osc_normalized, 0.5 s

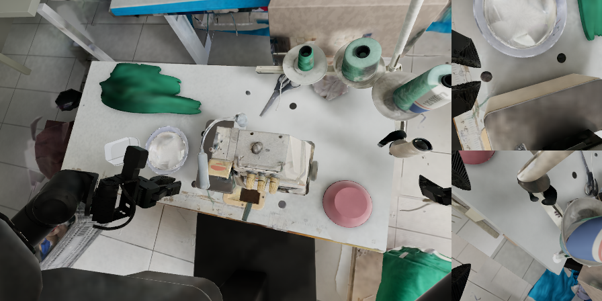R 269 -535 115, 49 30 -81, 50 -87 -2, 95. L 210 156 113, 26 -21 -94, -37 -92 10, 20. Camera 154 -211 858, 20 26 -94, 5 -96 -26

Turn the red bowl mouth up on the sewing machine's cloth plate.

[0.000, 0.000, 0.000, 0.000, 0.000, 0.000, -1.00, -0.310, -0.103, 0.081, -0.154, 0.010, 0.159, 0.48]
